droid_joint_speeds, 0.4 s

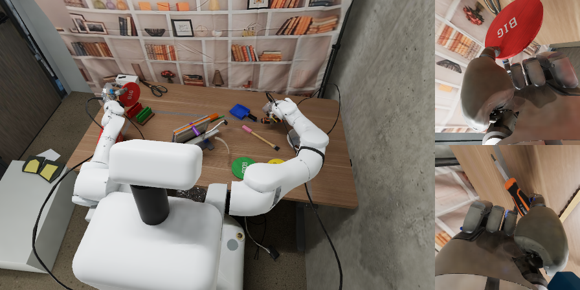R joints 16 -51 -93 -65 -35 9 18, 709 -346 71, 10 -45 -89, -98 -22 0, 34, tips -65 -144 231, -62 -189 232, -31 -148 132, -10 -150 128, 9 -157 121. L joints 39 28 1 -87 6 36 14, 734 470 206, 73 -34 -59, 36 93 -8, 4, tips -52 163 212, -54 177 214, -28 156 122, -8 158 118, 12 163 109. Camera -287 -155 1106, 61 7 -79, 11 -99 0

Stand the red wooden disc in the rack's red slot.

[-0.04, 0.04, 0.05, 0.06, 0.10, -0.10, 0.05, 1.00, 0.000, 0.000, 0.000, 0.000, 0.000, 0.000, 0.000, 0.000, 0.000, 0.000, 0.000, 0.000, 0.000, 0.000, 0.000, 0.00, 0.00, 0.00, 0.00, 0.00, 0.00, 0.00, 1.00, 0.000, 0.000, 0.000, 0.000, 0.000, 0.000, 0.000, 0.000, 0.000, 0.000, 0.000, 0.000, 0.000, 0.000, 0.000]
